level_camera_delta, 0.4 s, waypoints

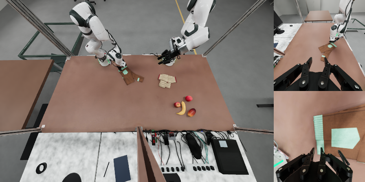R -273 1019 744, -18 97 17, 54 24 -81, 27. L 214 583 521, -70 71 -1, -2 0 100, 51. Camera 1040, 0 94 35, 100 0 0

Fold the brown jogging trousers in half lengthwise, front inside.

R500499500500500500473 L500500500500500500499
